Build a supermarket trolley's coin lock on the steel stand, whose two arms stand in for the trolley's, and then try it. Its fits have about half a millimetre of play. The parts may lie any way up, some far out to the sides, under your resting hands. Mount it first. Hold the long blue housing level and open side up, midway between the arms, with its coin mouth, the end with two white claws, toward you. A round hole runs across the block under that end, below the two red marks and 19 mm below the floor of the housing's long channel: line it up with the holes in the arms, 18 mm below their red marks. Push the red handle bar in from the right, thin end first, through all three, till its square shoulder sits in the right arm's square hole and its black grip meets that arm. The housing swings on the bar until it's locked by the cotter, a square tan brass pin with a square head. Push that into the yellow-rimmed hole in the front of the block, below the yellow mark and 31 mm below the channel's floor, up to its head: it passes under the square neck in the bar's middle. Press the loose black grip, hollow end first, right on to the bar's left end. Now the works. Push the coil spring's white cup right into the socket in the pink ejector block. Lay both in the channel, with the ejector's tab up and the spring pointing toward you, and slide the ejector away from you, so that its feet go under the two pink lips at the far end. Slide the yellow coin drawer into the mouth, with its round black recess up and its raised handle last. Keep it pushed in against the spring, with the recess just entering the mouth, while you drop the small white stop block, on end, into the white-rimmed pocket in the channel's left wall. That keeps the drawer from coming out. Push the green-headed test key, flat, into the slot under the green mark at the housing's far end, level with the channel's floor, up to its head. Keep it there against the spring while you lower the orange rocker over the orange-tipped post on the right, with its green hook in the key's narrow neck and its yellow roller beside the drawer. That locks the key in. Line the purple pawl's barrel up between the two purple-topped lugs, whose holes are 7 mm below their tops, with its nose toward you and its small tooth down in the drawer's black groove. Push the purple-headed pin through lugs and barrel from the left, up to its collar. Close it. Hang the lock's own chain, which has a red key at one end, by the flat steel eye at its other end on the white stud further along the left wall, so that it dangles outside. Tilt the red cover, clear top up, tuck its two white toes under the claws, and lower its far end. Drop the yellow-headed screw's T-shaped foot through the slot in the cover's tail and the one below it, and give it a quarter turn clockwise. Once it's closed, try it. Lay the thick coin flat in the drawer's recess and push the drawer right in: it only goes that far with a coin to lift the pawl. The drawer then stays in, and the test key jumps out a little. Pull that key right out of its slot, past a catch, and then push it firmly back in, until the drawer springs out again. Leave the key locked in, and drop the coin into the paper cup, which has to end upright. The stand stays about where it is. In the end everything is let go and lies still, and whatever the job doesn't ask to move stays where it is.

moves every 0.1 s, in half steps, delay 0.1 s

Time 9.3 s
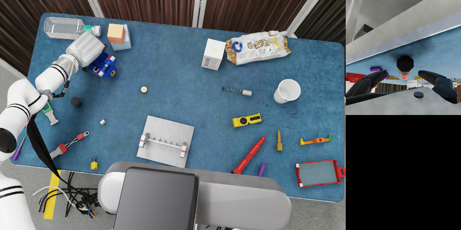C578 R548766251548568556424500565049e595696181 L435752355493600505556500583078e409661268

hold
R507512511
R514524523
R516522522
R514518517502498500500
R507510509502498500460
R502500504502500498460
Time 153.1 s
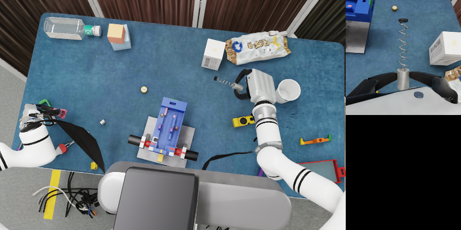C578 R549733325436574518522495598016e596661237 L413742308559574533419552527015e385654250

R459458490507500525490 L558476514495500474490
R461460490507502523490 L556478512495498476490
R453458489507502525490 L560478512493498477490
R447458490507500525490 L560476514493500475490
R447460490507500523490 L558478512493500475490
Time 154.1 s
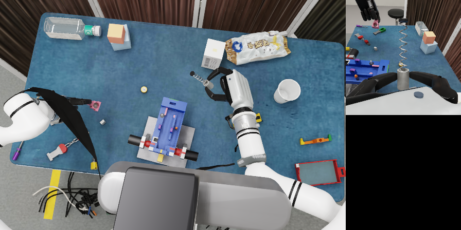C578 R525712321413542526525494597016e596668235 L440732312583549526446582519015e387653252

R437460491507500523490 L561480510493500475490
R457474495506500515490 L537488506496498484490
R459476496503500514490 L539486506494500485490
R449468495504500520490 L549484509492500479490
R435460491507498523490 L561480510493498475490
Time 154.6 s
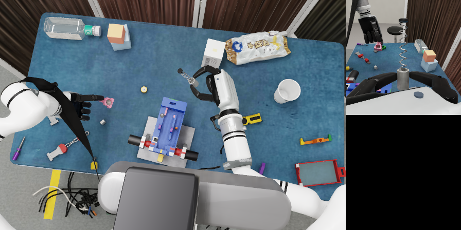C578 R512704320407525527526493596016e591675238 L452727314591534523462591515015e389656255

R459476494503500514490 L539488506496498484490
R459478496503500514490 L545486505494500483490
R449474495504502520490 L559480510491500477490
R445476494504500520490 L561478508493500475490
R474502497503500510490 L559480508493500475490
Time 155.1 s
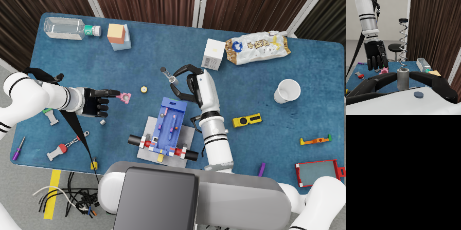C578 R499697318404510528527494596016e585682241 L465723316596518522480597510015e393661258

R496524500 L563480509491500473490
R504532500500502502490 L561480510491500475490
R502520498 L561480508491500475490
R500510498 L565478509491500473490
L561480508491500477490
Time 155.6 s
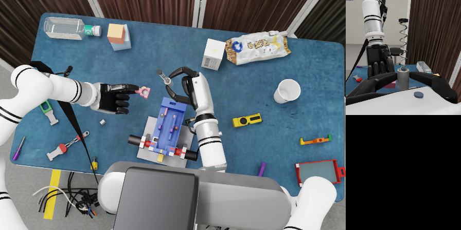C578 R499701318405508529528493596016e582686241 L479718318598499521500600504015e398666261

L551484507494498481490
L545486505494500483490
L539488504494500485490
L530490503495500488490
L520496502497500492490
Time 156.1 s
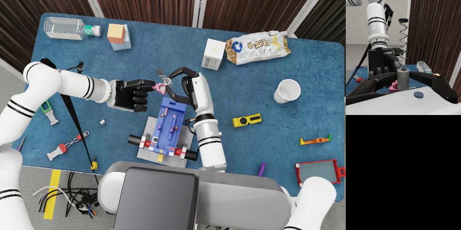C578 R499701318405508529528493596016e582687241 L490714320596485522516599498015e404671264

L516496502497500492490
L516496502497500494490
L516496502497500494490
L516496500497500494490
L516496502497500494490
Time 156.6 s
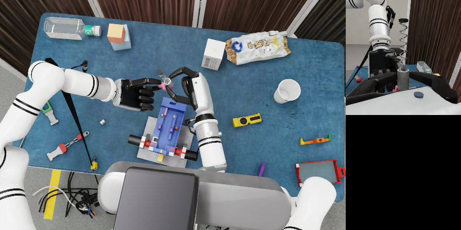C578 R499701318405508529528493596016e582687241 L494712320595479522522598496015e406673265

L516496502497500494490
L510498501
hold
hold
hold
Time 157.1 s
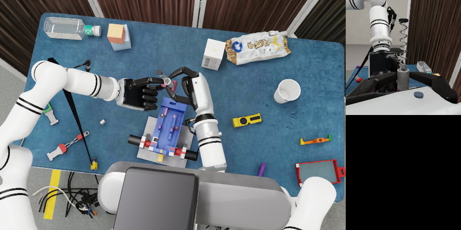C578 R499701318405508529528493596016e582687241 L496712321595477522524597495015e407674265

R500502502496500500490
R500504504494502503490
R498500504496504502490
R498500504
hold
hold
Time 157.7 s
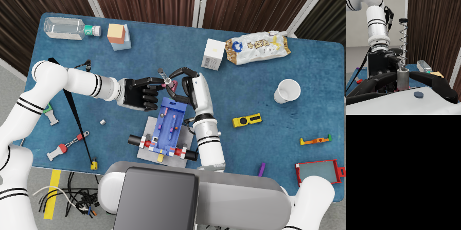C578 R499703319405507530530497595016e581687241 L496712321595477522524597495015e408674265

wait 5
R502500500498502498490
R502502500496502496490
R502504498
R504506500
R504508500502508500490
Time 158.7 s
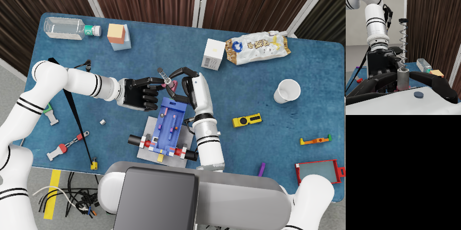C578 R499703319405509531531498595016e580686242 L496712321595477522524597495015e408674265

R504508500504516500490
R500506498500504500490
R500502498496488500490
R500502498496482502490
R500502498496480502490
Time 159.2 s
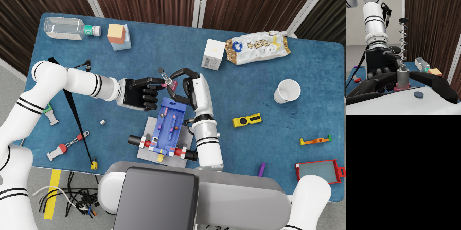C578 R500704319405508530530498595016e580687242 L496712321595477523524597495015e408674265

R502506500498496500490
R502508498502512498490
R500504498502510500490
hold
hold
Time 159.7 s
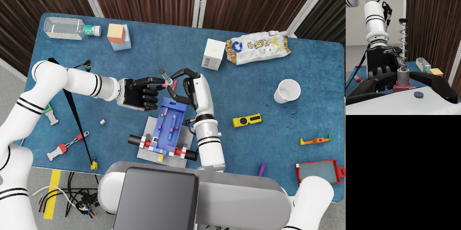C578 R500705319406509532531498595016e581687241 L496712321595477523524597495015e408674265

hold
R500506498
R502512500
R504518500
R504514498
R502508498
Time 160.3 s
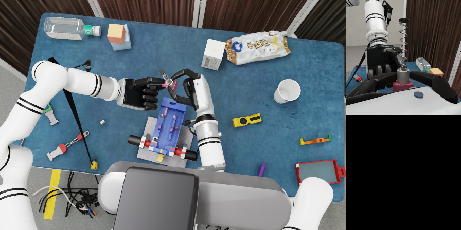C578 R500706319405508531531498595016e581688240 L496712321595477523524597495015e408674265

hold
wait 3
R500502500498500500528
R500502500498500500528
R502502500500500500518
R500498500502500498505
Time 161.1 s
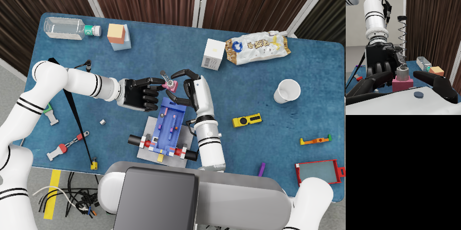C578 R500707319405508531531498595033e581688240 L497712320595477522525597495015e408674265

L498502502
hold
hold
R521478494
R545460487500498496500
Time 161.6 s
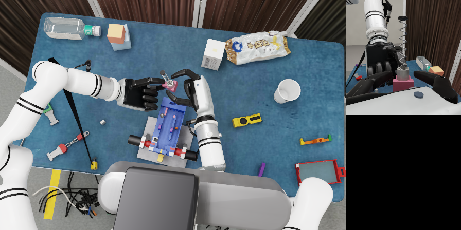C578 R501706318405509531531498595033e583687239 L497712320595477522524597495015e408674265

R540468494
R537506492500496484500
R547536487499490472500
R540528494498494480500
R533530492498492478505
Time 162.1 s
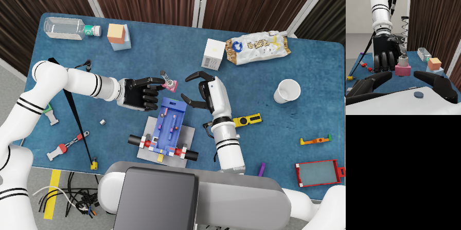C578 R512707316406523527527495596033e592678236 L497712320595477522524597495015e408674265

R541542490499490470505
R536532494500494480500
R534534494500494478500 L503504492511506505490
R543544491499490470500 L506506483519512510490
R538532494498494480500 L505506487513508509490
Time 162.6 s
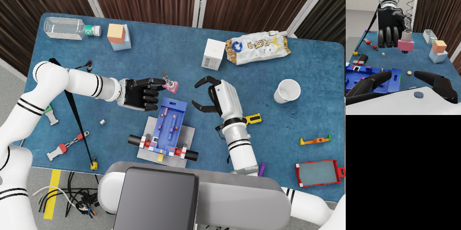C578 R521716313412544519516491598035e597672233 L497712319596479517521598501015e407673265

R536532494498494478505 L504504485515510510490
R543544491499490470505 L508506477524516516490
R534532494500494480500 L506504481517512512490
R533532492498492478505 L504496483517512512490
R543542491499490470505 L506486481524518516490
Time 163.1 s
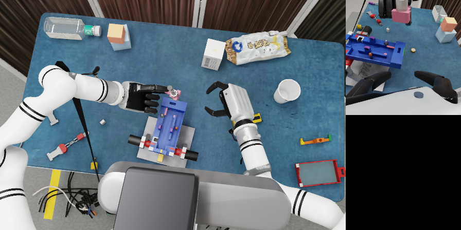C578 R529725311422561512508490599037e600666230 L499713315599488505512598514015e406671265

R536530496500494478500 L507486487517512510490
R533532492498492478505 L503486488517512512490
R545544491499490470505 L502482480526516517490
R534532494498494480500 L504482485517512512490
R531532493498492480500 L503492488517514512490
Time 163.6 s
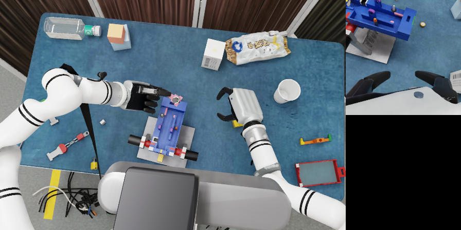C578 R538734309436576506499491600039e601662230 L501708311600499491504595531015e405665266

R541542492499490470500 L500498486524516516490
R534530494500494478500 L501496490517512510490
R532528495500492480505 L501498490517512512490
R544540493499490470505 L501502488524516518490
R534532494498494478500 L501500490517512512490
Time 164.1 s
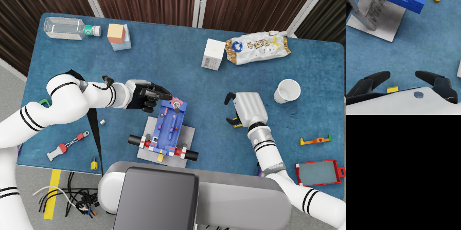C578 R546743308452588502489492599039e601661230 L501707309597512481498589546015e406661267

R532530495498494480500 L499502492517512512490
R544542493499490470500 L497502490526518515490
R529532493498492480500 L499500492517512510490
R525532493498492480500 L499500492517512512490
R535546492499490472500 L497502490524516518490
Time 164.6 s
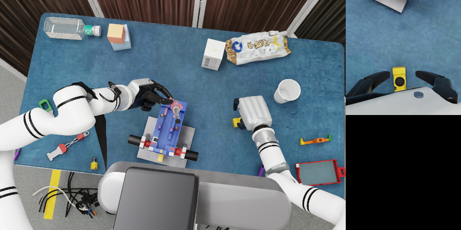C578 R555752306474596497480498598040e599662232 L501707306592528473495578562015e406657267

R527536493500494482500 L497500492517512512490
R508540497499498494500 L495502494517512512490
R500554500500500496500 L495504492526518517490
R500540496 L497502492530520519490
R504512498 L495502492530520519490
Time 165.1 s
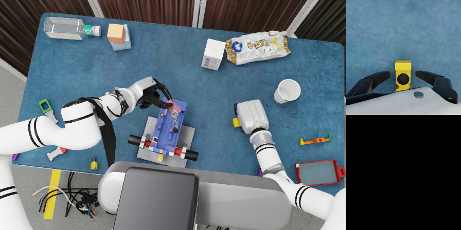C578 R558763304483598496477500597040e597668234 L501707305584544468495564576015e408653268

R504500502 L495500494528520519490
L495500494528520521490
L495506494530520521490
R504500502 L493514495530520519490
R504500502 L493532495528520519490
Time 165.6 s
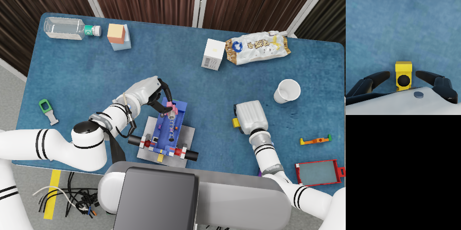C578 R558764305483598496477500597040e597669234 L500708303567567470502539592015e411650269

L495546492528520519490
L497554490528520519490
L497554492528520521490
L497546490528520521490
L499536490528520519490
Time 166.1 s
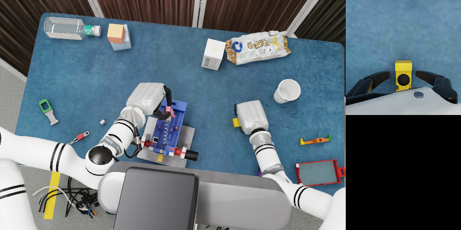C578 R558764305483598496477500597040e597669234 L499719302551583479513517598015e414655270

L499536492524516516490
L499536492519512512490
L497532492513510511490
L499526494507506505490
L498520498
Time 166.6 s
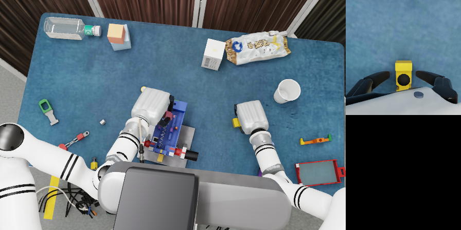C578 R558764305483598496477500597040e597669234 L499727301539591489524501597015e419662271

L496518500
L498518500
L500518500
L500518500
L498512500
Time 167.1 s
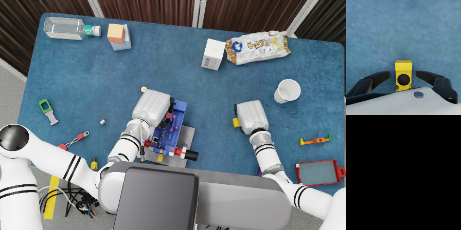C578 R558764305483598496477500597040e597669234 L499731301539591489524501597015e419665271

L498508498
L498504500
hold
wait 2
L500504498500500504508
L502506496503500510500
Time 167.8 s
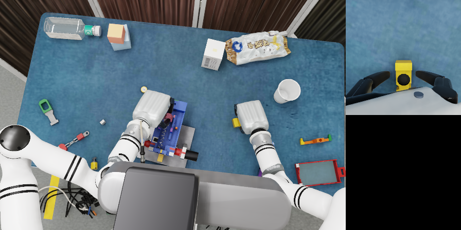C578 R558764305483598496478500597040e597669234 L499732301539592489524501597015e419666271

L504508496503500512500
L504508496503500512500
L504508496503500512500
L504506496503500510500
L502508496
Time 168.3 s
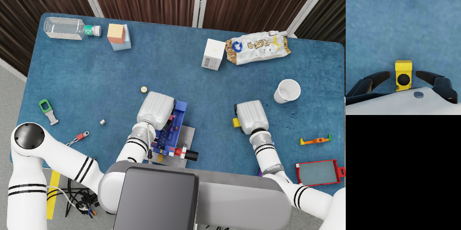C578 R558764305483598496478500597040e597669234 L500733300529595492524500597015e426666273

L500508498
L500508498
L500508498
L502506498
L506504495
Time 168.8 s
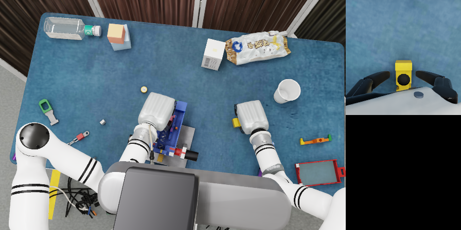C578 R558764305483598496478500597040e597669234 L500735300528596493524500597015e427667272

L504502496497500492500
L500504498494500485500
L496504498494502483500
L496504498494502483500
L496506496494502485500
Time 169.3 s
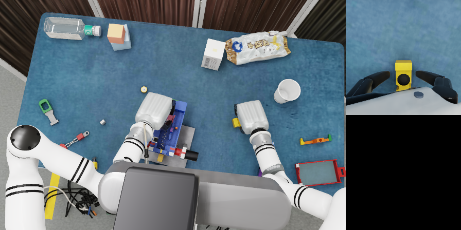C578 R558764305483598496478500597040e597669234 L500735300538592490524500597015e421669271

L496506496494502485500
L496506496495500487500
L496504496497500486500
L496504498497502492500
L498506498
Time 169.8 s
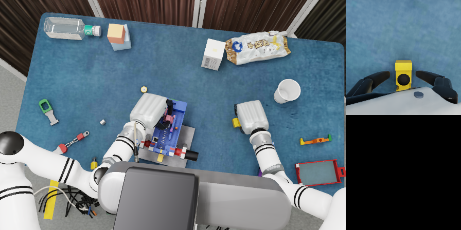C578 R558764305483598496478500597040e597669234 L499736300550586487524501597015e413671268

L498506500
L498506500
L498508500
L498508500
L498506500
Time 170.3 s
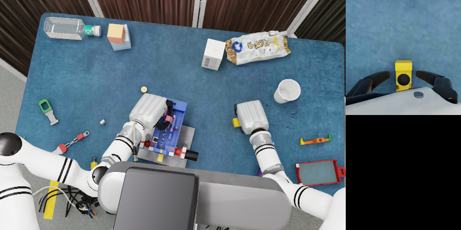C578 R558764305483598496478500597040e597669234 L499737300550585486525501597015e411671267

L498504498
L498504498
L498504498
L498504498
L498504498
L498504498
L498504498
L498504498
L498504498
L498504498
L498504498
hold
L498502502
L499502508496502502500
L501502512494502505500
L502502516
L502500518
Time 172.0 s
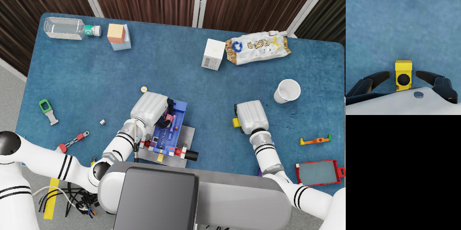C578 R558764305483598496478500597040e597669234 L500738302549586484526504597015e412670268

L502500518
L499500512
L499500506
L498500504
L498500504
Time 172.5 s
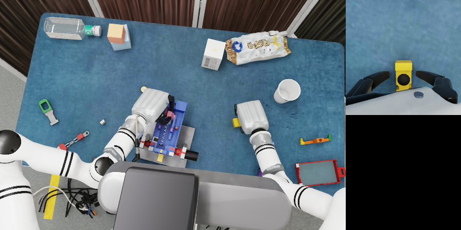C578 R558764305483598496478500597040e597669234 L500738304549586483526504597015e412669268

L498500504
L498500504
L498500502
L498498502
L498498502
L498500502
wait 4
L498498502500500500522
L498498502500500500522
L500496502500500500511
L506492503
L506490503
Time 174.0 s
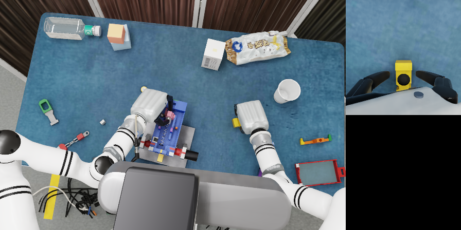C578 R558764305483598496478500597040e597669234 L499739304547586483525506597026e411667268

L506490503
L508490501
L490462501504504498500
L474434501504504500500
L453452497506506501500
L444486484506510501500
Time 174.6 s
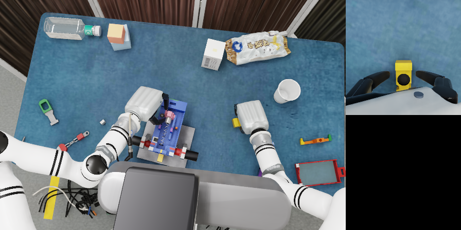C578 R558764305483598496478500597041e597669234 L493732303546587483527504596026e406662266

L435506477504510504500
L458500486504508502500
L460500486504508502500
L450504481506512503500
L437512479507512505500
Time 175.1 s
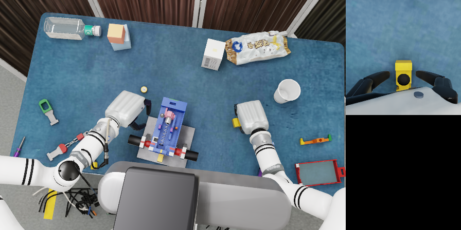C578 R558764305483598496478500597041e597669234 L478735298542589482534503594026e392659257

L458506486504508504500
L458506486504510504500
L448508485506514503500
L434516487507512505500
L457508493507510505500
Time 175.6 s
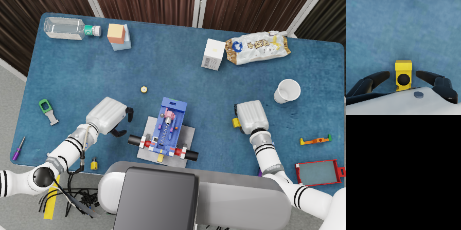C578 R558764305483598496478500597041e597669234 L463740294537591481541502591027e381657243

L457510497507512505500
L447514498509516507500
L432524499509518511500
L458514499507514507500
L461522512509516509500
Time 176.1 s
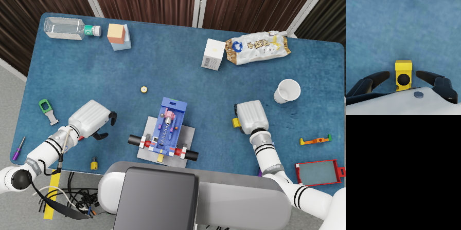C578 R558764305483598496478500597041e597669234 L450745293529594482550501586027e375665227

L460528524511522511500
L443538530511520513500
L474516517504510504500
L493516525502510500500
L488528539509518509500
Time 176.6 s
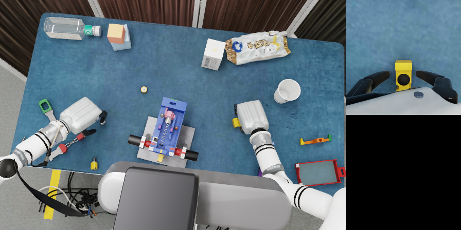C578 R558764305483598496478500597041e597669234 L441753299518597485564500577027e378685215

L490528541507514505500
L493520533505512506500
L498508518502506502500
L503510508
L502518504500502502500
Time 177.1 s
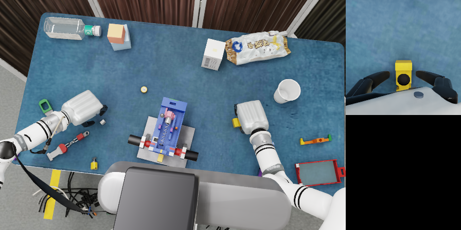C578 R558764305483598496478500597041e597669234 L439758305513598487570500572027e383692221

L502518504
L502514504502504502500
L502514504
L503510506
L503510506
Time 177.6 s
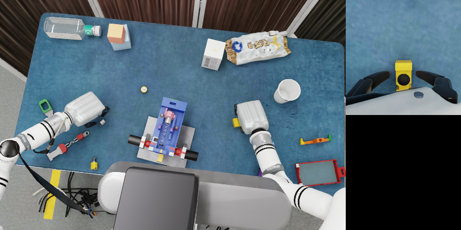C578 R558764305483598496478500597041e597669234 L439763305512598487571500571027e385694222

L503510506
L502504504
hold
L500496504
L500496504
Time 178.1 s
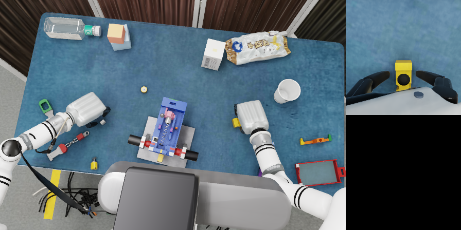C578 R558764305483598496478500597041e597669234 L439765305513598487571500571027e386696222

L500496504
hold
hold
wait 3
R496516498 L502516496502502502500
R494534499 L505534491502504502500
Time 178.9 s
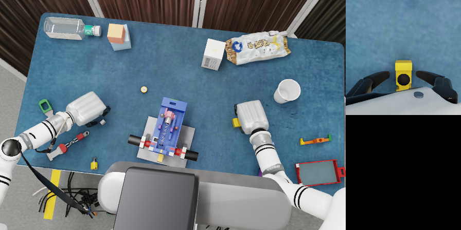C578 R558764305483599496477500597041e597670234 L440765306511599489572500570027e387696222

R494538497 L505536489
R496530496 L505528493
R498516498500500500460 L502514498498500498470
R500506498500500500460 L502504500498500498470
R500502498500500500475 L500500502500498500489
